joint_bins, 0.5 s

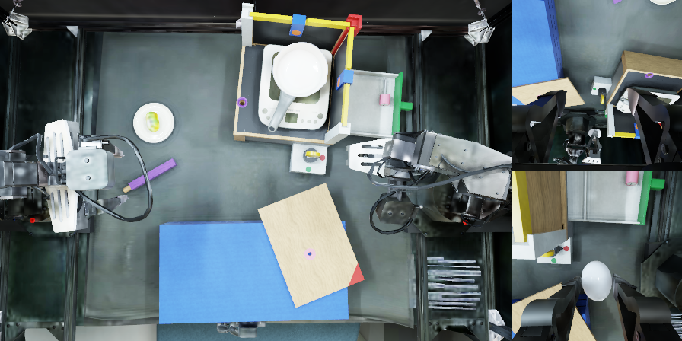R joints -16 -23 33 -3 80 -101, 75 -248 182, 5 -3 -100, -5 -100 3, 37. L joints 6 -38 26 1 72 -2, 28 215 295, 6 -49 -87, 99 12 0, 63. Camera -4 5 848, 8 -2 -100, 0 -100 2

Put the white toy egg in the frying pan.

102 171 59 123 157 104 0 128 128 128 128 128 128 253
